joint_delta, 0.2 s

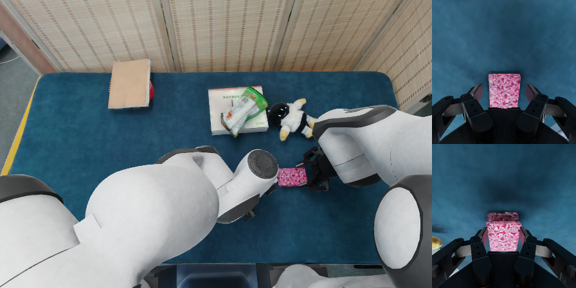R joints 13 6 -30 -157 50 144 -17, 336 -304 41, 1 42 -91, -100 0 0, 53. L joints -44 14 -7 -145 6 149 -41, 261 -74 30, -8 15 -99, -87 -49 0, 73. Camera 131 -23 871, 37 -1 -93, -6 -100 -2

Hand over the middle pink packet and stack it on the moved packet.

R500515506506522502484485 L499507501502502506498501
